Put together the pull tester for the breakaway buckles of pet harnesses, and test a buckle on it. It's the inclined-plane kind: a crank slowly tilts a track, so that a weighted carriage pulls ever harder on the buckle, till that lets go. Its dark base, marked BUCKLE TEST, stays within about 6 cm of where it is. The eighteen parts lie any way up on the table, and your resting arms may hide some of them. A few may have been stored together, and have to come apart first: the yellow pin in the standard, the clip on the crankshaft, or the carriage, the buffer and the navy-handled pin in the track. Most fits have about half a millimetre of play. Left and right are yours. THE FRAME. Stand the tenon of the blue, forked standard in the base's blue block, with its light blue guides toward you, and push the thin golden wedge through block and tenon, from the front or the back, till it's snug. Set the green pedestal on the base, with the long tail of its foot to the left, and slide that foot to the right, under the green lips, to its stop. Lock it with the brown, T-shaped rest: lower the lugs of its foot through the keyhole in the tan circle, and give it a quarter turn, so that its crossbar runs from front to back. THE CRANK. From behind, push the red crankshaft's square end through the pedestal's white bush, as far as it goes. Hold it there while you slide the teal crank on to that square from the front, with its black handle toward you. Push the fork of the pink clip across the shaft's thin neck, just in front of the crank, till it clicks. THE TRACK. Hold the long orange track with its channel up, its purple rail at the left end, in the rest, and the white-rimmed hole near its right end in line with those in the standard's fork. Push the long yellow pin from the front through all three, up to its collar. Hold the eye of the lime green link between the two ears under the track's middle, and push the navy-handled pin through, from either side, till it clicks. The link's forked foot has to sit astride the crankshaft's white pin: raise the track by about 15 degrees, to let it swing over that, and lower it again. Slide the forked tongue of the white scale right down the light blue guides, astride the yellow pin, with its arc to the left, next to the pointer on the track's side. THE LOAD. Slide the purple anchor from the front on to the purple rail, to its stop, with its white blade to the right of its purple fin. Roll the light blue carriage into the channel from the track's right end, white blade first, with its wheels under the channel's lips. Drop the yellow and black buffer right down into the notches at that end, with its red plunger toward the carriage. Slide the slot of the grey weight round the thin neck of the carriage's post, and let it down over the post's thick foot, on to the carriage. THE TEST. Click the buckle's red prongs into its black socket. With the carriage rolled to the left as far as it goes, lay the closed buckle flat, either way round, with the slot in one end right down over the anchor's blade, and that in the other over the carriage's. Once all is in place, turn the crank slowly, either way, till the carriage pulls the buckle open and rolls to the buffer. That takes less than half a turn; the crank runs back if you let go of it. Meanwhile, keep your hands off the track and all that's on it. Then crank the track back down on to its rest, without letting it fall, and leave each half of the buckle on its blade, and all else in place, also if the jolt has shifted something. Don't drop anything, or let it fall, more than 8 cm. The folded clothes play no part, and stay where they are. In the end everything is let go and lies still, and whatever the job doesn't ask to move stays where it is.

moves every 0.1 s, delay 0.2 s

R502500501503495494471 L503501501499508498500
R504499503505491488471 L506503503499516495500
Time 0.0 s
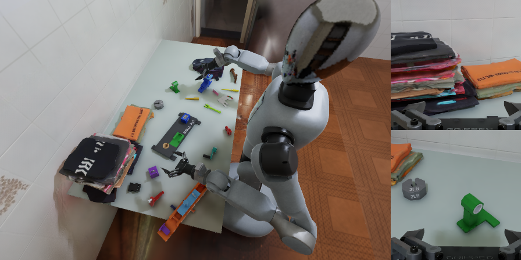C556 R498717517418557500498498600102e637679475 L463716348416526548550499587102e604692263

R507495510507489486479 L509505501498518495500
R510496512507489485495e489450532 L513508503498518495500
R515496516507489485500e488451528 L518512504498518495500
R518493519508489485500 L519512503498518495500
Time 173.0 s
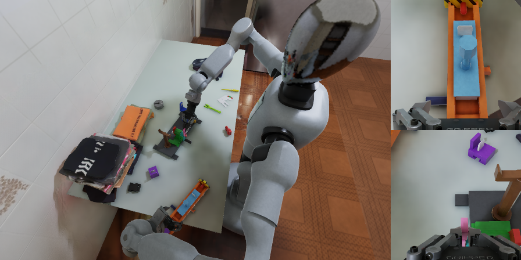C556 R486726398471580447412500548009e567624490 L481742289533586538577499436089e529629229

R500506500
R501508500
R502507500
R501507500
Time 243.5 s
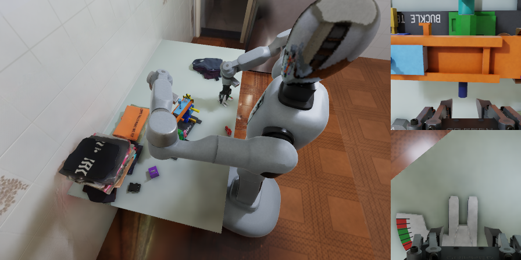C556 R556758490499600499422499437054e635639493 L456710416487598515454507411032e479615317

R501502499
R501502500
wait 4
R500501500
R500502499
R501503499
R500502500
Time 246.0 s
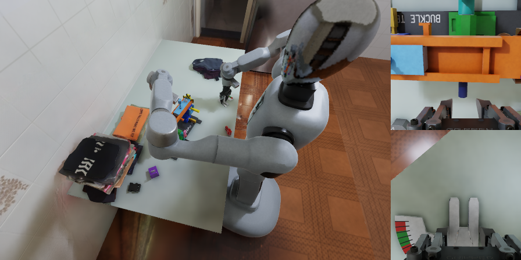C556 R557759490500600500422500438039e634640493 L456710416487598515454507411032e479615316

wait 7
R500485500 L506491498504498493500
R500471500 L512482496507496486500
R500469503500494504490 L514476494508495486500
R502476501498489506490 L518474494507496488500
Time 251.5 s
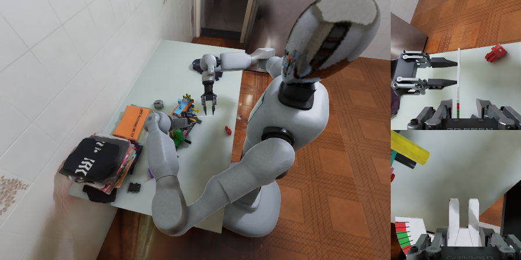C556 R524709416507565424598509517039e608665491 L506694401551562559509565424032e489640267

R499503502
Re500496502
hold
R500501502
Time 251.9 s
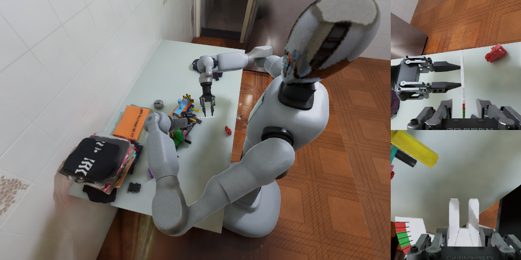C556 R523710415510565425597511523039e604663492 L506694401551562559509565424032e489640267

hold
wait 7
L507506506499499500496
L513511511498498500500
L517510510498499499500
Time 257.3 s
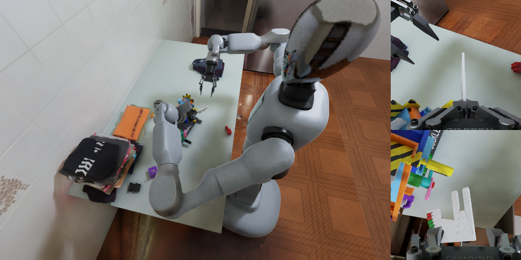C556 R517691440483562424599513489058e622640496 L505698417543566562551539423004e484643279

R493481527499512501500 L479487519492485493497e495502518
R493481526499512501500 L482488518493486492497
R496488516500508501500 L488493511496492495497
R496491513499510501500 L488495510496491495497
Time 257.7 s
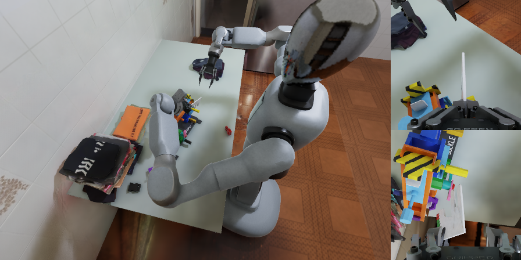C556 R515682450471561426595514473058e628636495 L497693425538568562570523432004e482642286

R496490512498514501500 L487496510493488493497
R499495509499510500500 L491496508495492496497
R502500501 L492499506496491496497
R500502498 L493504506493487493497
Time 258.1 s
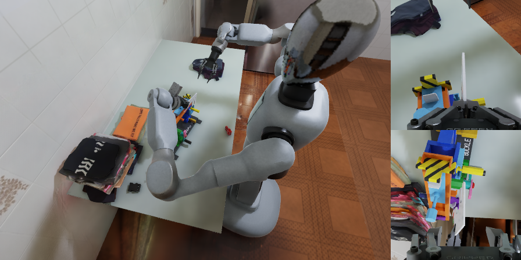C556 R512678456459559431590515459058e634633494 L493692428536570562579512440004e481642290

R500502499 L496507504495492494497e498490505
L498508502498497498497e498486502
L496510499
L499508499499499499497
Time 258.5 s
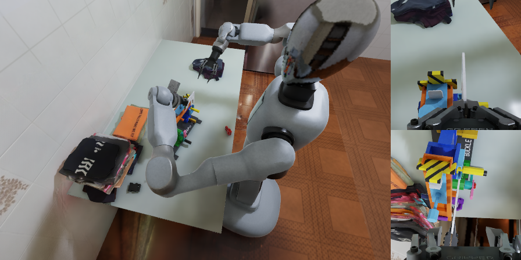C556 R513678456457559432589514457058e635632493 L491693430533571562587502451004e480640293

L500508500
L499509500499499499497e499490500
L499508500e498485500
L498505499
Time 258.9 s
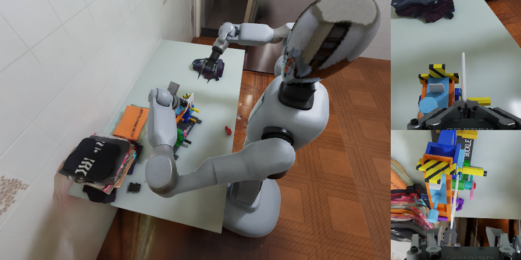C556 R513678456457559432589514457058e635632493 L490696430533572561588501452004e480639293

L499502500
hold
hold
hold
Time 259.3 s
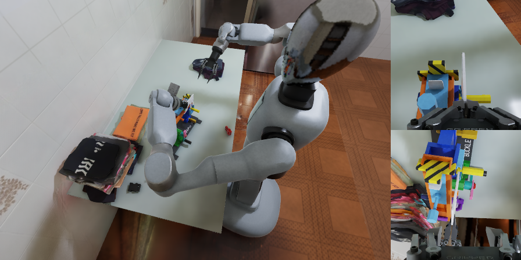C556 R513678456457559432589514457058e635632493 L490698430533572561588501452004e480636293

L499501501500499499497
L499503502
L499505501
L500505500e499489501
L500505500e499486501
L499504499
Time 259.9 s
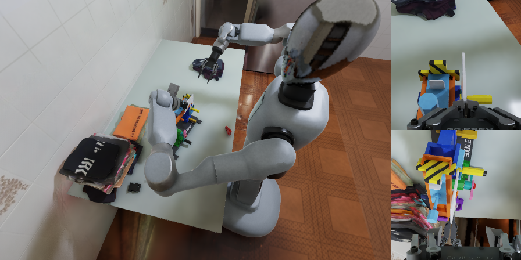C556 R513678456457559432589514457058e635632493 L490699431533572561588500453004e480636294

L500504499
L500504500
L500504500e499490501
L500504500e499487502
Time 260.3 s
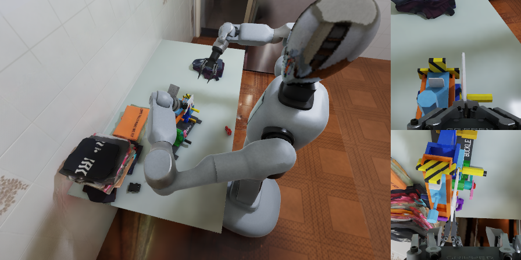C556 R513678456457559432589514457058e635632493 L490700431533572561588500453004e479632294

L499505499
L499507499
L500509500
L499509500
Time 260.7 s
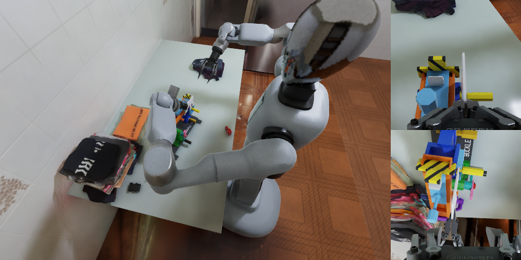C556 R513678456457559432589514457058e635632493 L490701431533572561588500453004e479630295

L499510500e500494503
L500500500
L500500500500500500497
hold
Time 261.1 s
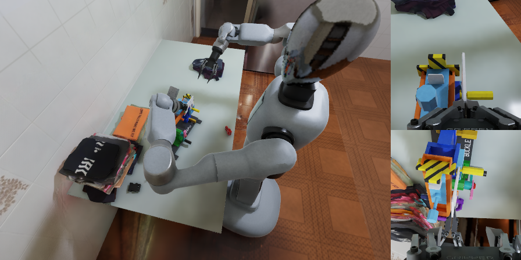C556 R513678456457559432589514457058e635632493 L490702431533571562588499453004e479629295

hold
hold
hold
hold
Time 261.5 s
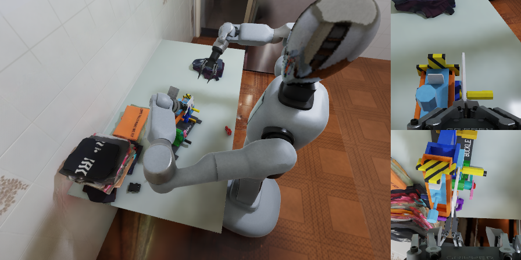C556 R513678456457559432589514457058e635632493 L490702431533571562588499453004e479628295

L500501499499500500497
L500503499
L500505500
L500506500e500494502
L500508499e500493502
L500500500500500500497
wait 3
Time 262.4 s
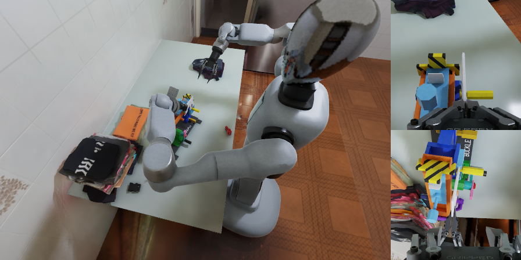C556 R513678456457559432589514457058e635632493 L490703430534571562588499453004e479626295

hold
L500500499499500501497
L500499499
L500499499498500502497
L499501499e500490503
L500502499e500491503
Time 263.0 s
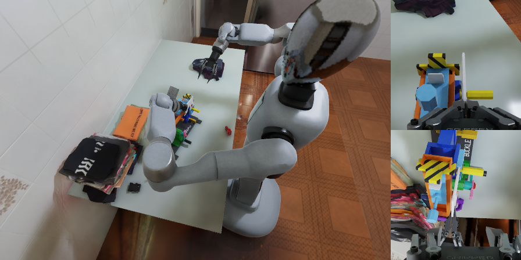C556 R513678456457559432589514457058e635632493 L490703430533572561588499453004e479625296

L499504498
L499505499
L500505499
L499506499
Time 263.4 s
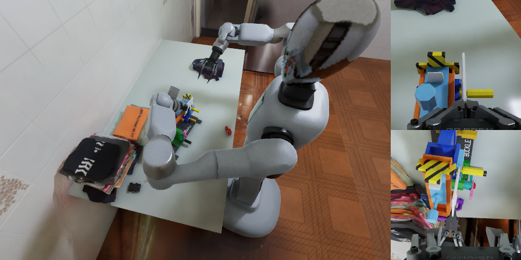C556 R513678456457559432589514457058e635632493 L490703430533572561588500453004e479623297

L499506499
L499508499
L499506499e500496502
L499506499e500495502
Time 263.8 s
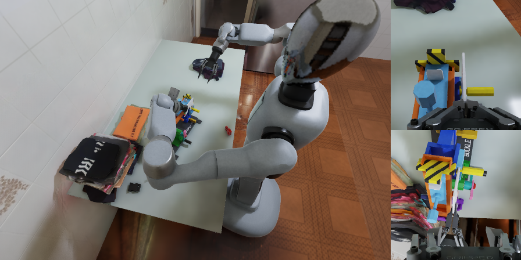C556 R513678456457559432589514457058e635632493 L490705430533572561588500453004e479624297

L499506499
L499505499
L499506499
L499507499
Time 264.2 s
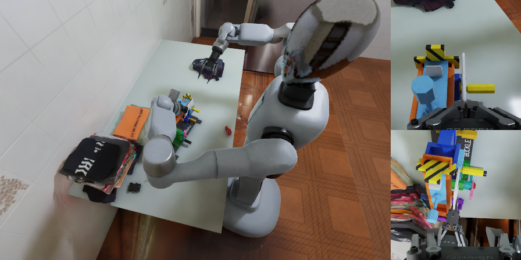C556 R513678456457559432589514457058e635632493 L490708430533573561588500453004e479624298

L499506499
L499504499
L499503499
L499503499
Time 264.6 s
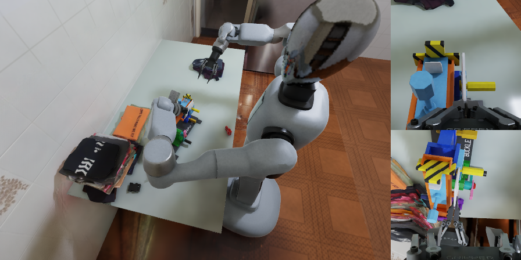C556 R513678456457559432589514457058e635632493 L490710430533573561588500453004e479625298

L499503499
L499504499
L499504499
L499503499
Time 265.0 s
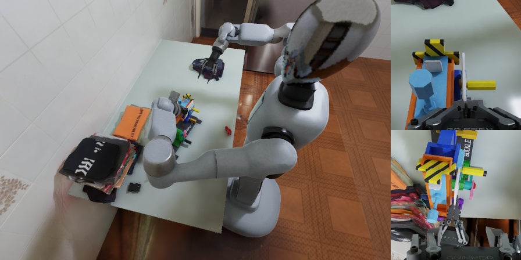C556 R513678456457559432589514457058e635632493 L490710430533572561588500453004e479625298

L499503499
L499503499
L499503499
L499503499
L499503499
L499503499
L499503498
L499502499
L499501499
L499501499500500500515
L499501499500500500515
L499501499500500500512
hold
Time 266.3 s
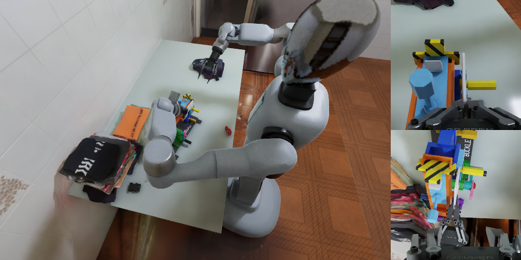C556 R513678456457559432589514457058e635632493 L490710430533572561588500453010e479625298

hold
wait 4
L496490491
L491480483
L487474480499501502500
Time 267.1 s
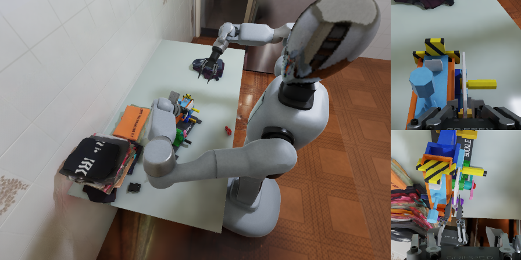C556 R513678456457559432589514457058e635632493 L489710429533572561588499453017e479624297

L490474481498502503500
L490475479496504505540
L489477478494505507540
L486481477493505508540
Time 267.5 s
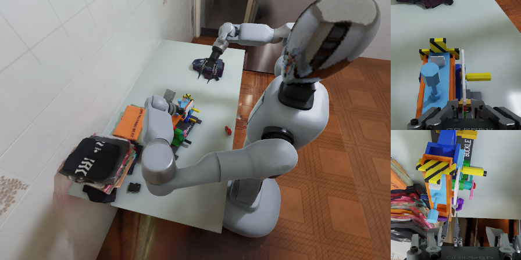C556 R513678456457559432589514457058e635632493 L485701421532575558587501451023e480618291

L485484475493506508540
L483492472493506508528
L481495472493506508515
L482501472493505507500
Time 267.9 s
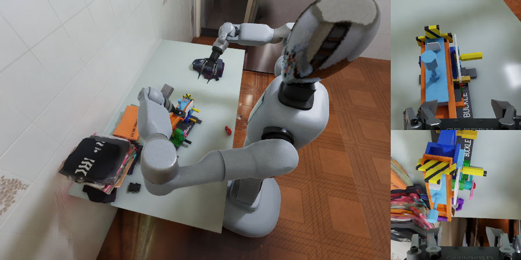C556 R513678456457559432589514457058e635632493 L479694411528584547582504443078e482609289

L481503473494505507500
L482508473494505507500
L482509474494505507500
L484511474494505506500
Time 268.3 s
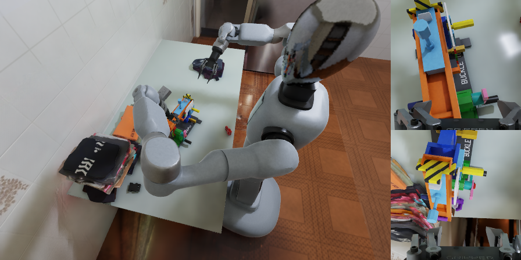C556 R513678456457559432589514457058e635632493 L472696399522590536577507436087e484604287

L483513474495504506500e501504493
L483515475495504506500e500507492
L487516477495505505500
L488517477495505505500
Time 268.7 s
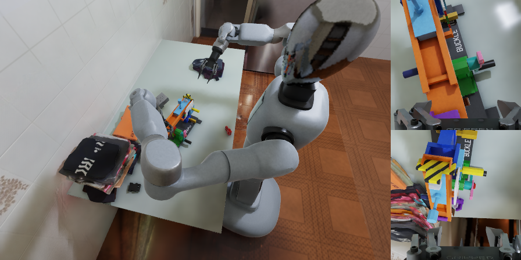C556 R513678456457559432589514457058e635632493 L464701387515595527572508431087e485603285

L487518476495504505500
L487518477495504505500
L487518478495504505500
L487520477495504505500
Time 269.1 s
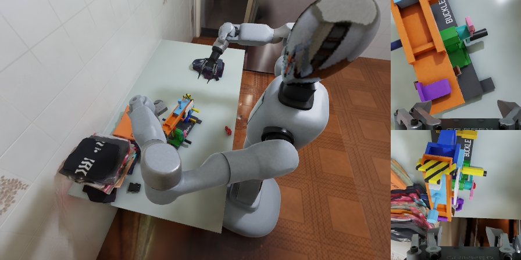C556 R513678456457559432589514457058e635632493 L458708377509598519567508426087e485605283

L488521478495505505500e499509495
L488522478495505505500e499510495
L489521480496504505500
L489521479495504505500
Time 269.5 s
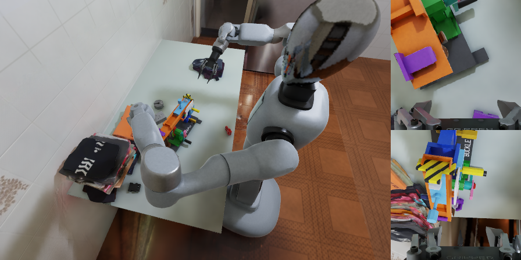C556 R513678456457559432589514457058e635632493 L452717367502599511561507421087e485606282

L490522478494505505500
L489523480494506506500
L490522482495505506500
L496514489497503503500
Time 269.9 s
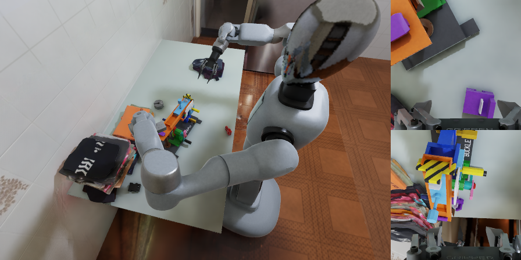C556 R513678456457559432589514457058e635632493 L446725358494600503556506417087e485608281

L497512491497503503500
L493512491496504504500
L496514490496504503500
L497510493497503503500e498507501
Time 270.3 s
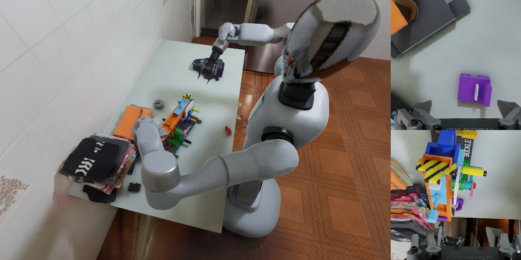C556 R513678456457559432589514457058e635632493 L443732353488599498551504414087e484609282

L497508495496503504500e498506502
L499507497497503504500
L500506499497503503500
L500506497497503503500
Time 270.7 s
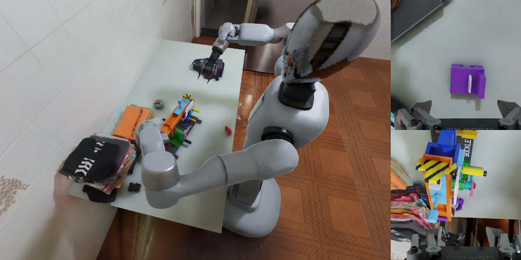C556 R513678456457559432589514457058e635632493 L441736349482598493547502412087e484611283

L500506498497503504500
L500506498497503503500
L501505499497503502500
L501502500
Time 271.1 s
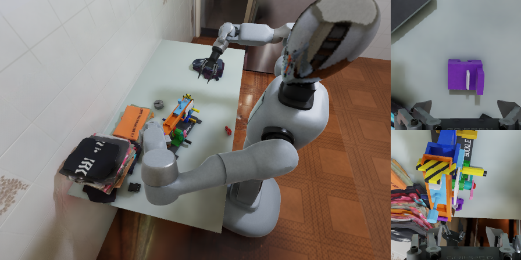C556 R513678456457559432589514457058e635632493 L440738347477597489543500410087e483612285

L502501501
L501500502
L501500502
hold
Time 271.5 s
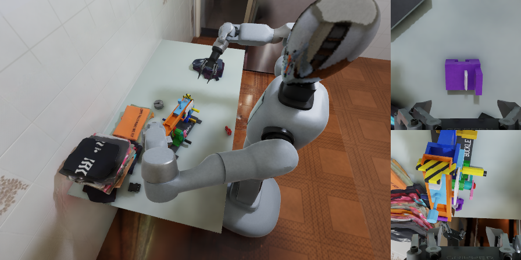C556 R513678456457559432589514457058e635632493 L440739347475596487542499409087e482612287

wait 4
L507510503501500500495
L513520505501500499495
L510526502
L501524500
L496517498
L495514497
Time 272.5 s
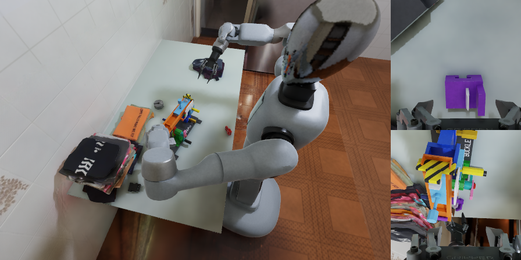C556 R513678456457559432589514457058e635632493 L444747349476597489541499409082e481616289

L494512498
L496511497
L497508498
L496507498
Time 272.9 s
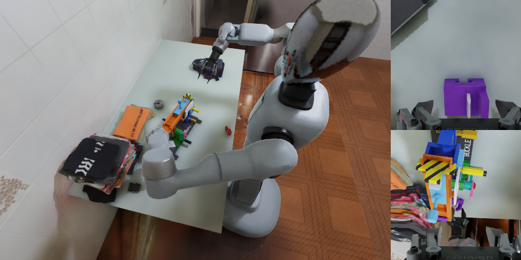C556 R513678456457559432589514457058e635632493 L443753348476596488542499409082e480619290

L496507498
L497506498
L498505499
L497505499
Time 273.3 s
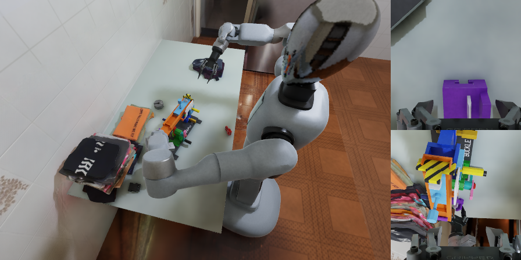C556 R513678456457559432589514457058e635632493 L442756348476596488542499409082e480621291

L498504499500500500460e500506498
L498501499500500500460e500505497
L499500499500499500460
L498499499500499500460
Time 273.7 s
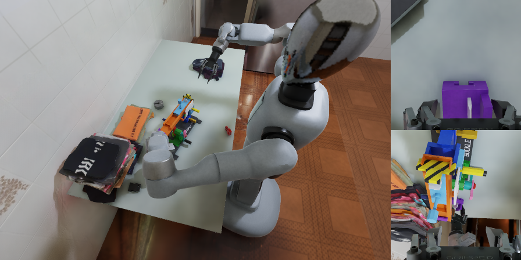C556 R513678456457559432589514457058e635632493 L441758348476596488541499409065e480623291

L498499499500500500460
L498499500500500500460
hold
hold
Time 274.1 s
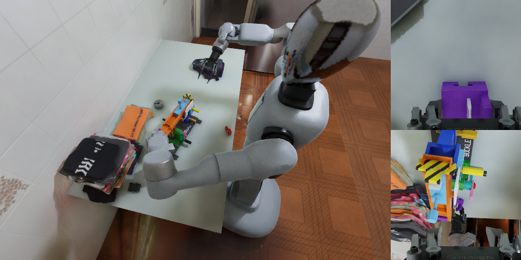C556 R513678456457559432589514457058e635632493 L441758348476596488542499409058e480623291

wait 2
L500486500
L500472500
L501464504501505501490
L504465506501510500490
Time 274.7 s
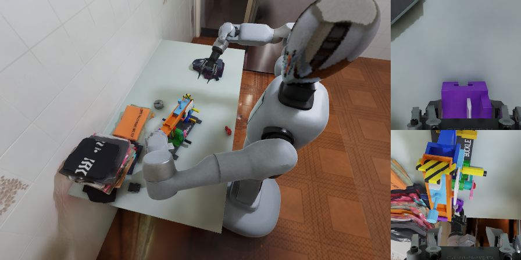C556 R513678456457559432589514457058e635632493 L441754347477596488542499409058e480621290

L509467506500511500490
L510468508500511500490
L514470511500512500490
L514470512500511500490e506489489
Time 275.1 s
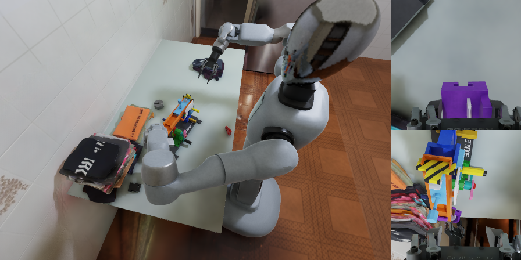C556 R513678456457559432589514457058e635632493 L442740349475596491531500405058e483613285

L516472513500510499490e505491491
L516472515500510500490
L517472516500510500490
L519473517500510500490
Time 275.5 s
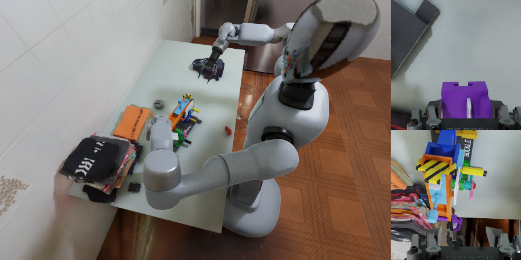C556 R513678456457559432589514457058e635632493 L448728354474596495516499401058e485607281

L519475518501511500490
L520475519501511500490e503492498
L521477518500511500490
L522478519500511500490
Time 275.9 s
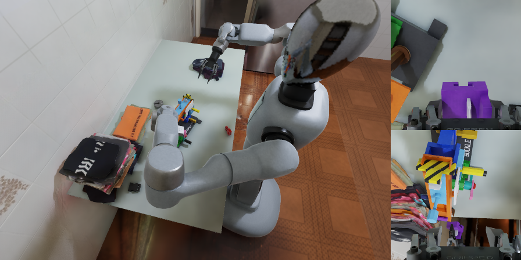C556 R513678456457559432589514457058e635632493 L455718361474597499502499400058e487602281

L523480520500512500490
L523482521500513500490
L524487522500515500490
L522491522500516500490
